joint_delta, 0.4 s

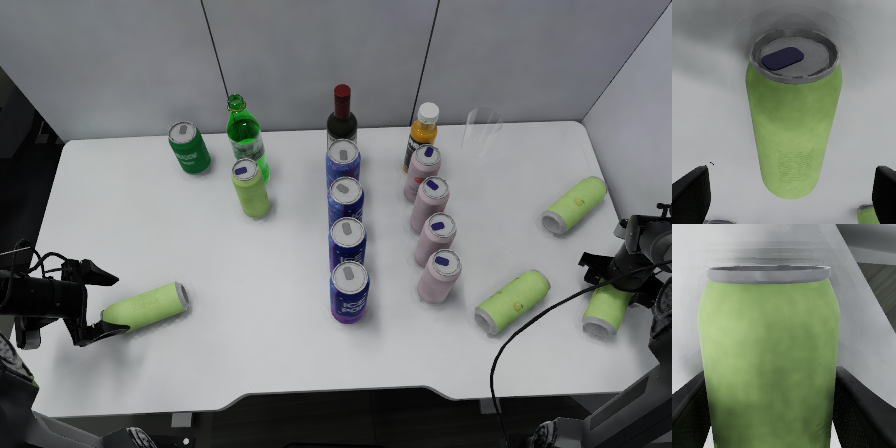R joints -26 111 -61 -19 44 22, 275 -506 37, -7 -21 -98, -59 -78 21, 58. L joints 41 99 -51 -34 62 -49, 253 390 92, 18 -47 -87, 93 36 0, 87. Camera -3 11 870, 46 -1 -89, -2 -100 0

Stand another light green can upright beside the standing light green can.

R530371510588559433484 L500500500500500500501
